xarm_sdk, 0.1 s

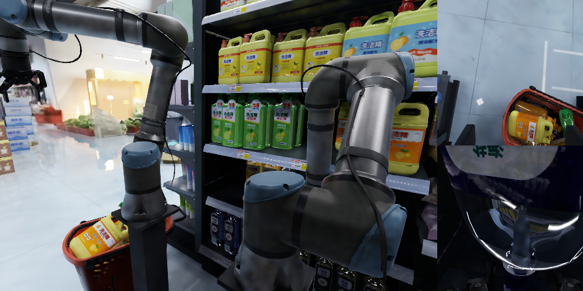R 686 -396 217, 92 -15 37, 16 99 -1, 54. L -184 667 530, 7 36 -93, 99 10 12, 88. Camera -396 -396 538, 77 60 -21, 61 -79 0
right.set_servo_cartesian([685.8, -396.2, 216.7, -0.8, 68.3, -10.1])
right.set_gripper_position(521)
left.set_servo_cartesian([-184.1, 667.2, 530.4, 172.9, -20.2, 98.2])
left.set_gripper_position(850)

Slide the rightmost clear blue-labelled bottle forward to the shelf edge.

right.set_servo_cartesian([688.5, -396.3, 214.4, -0.8, 68.5, -10.2])
right.set_gripper_position(519)
left.set_servo_cartesian([-184.0, 667.1, 530.2, 172.8, -20.2, 98.2])
